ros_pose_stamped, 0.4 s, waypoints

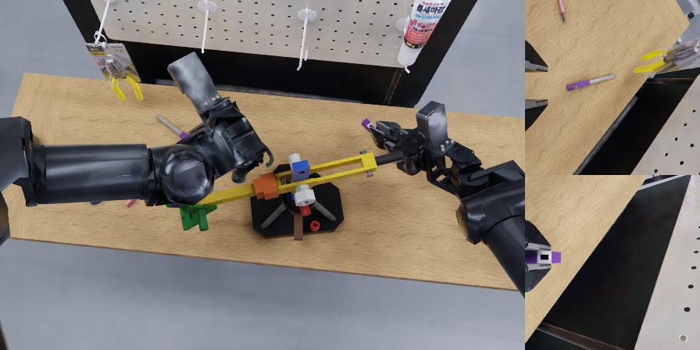R 632 -194 187, 59 64 -50, 72 -69 -3, 13. L 527 133 323, 38 33 -86, 68 -73 1, 28. Camera 136 -7 1164, 36 4 -93, 11 -99 0
right_pose: {position: {x: 0.6324, y: -0.1937, z: 0.1867}, orientation: {x: -0.798, y: -0.335, z: -0.455, w: 0.209}}
right_gripper: {position: 0.0130}
left_pose: {position: {x: 0.5271, y: 0.1335, z: 0.3232}, orientation: {x: -0.898, y: -0.354, z: -0.244, w: 0.089}}
left_gripper: {position: 0.0278}

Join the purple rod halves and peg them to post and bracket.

right_gripper: {position: 0.0000}
left_pose: {position: {x: 0.5721, y: 0.1564, z: 0.1893}, orientation: {x: -0.845, y: -0.471, z: -0.224, w: 0.122}}
left_gripper: {position: 0.0280}
